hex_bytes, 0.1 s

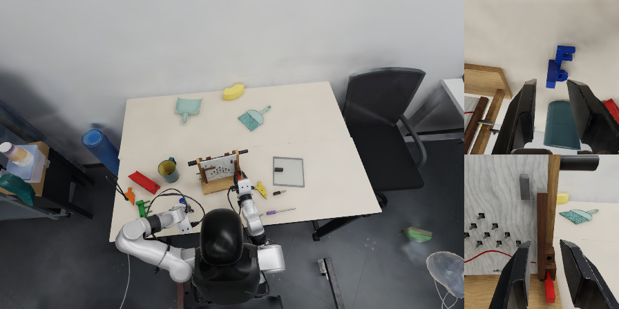R 7 976 442, -24 7 97, 97 0 24, 27. L -225 1050 312, -1 90 43, -96 11 -27, 29. Camera 1110, -2 88 48, 100 2 0

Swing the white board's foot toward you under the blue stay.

800800800800800800ACB7FB7FE8227A27C782DA39
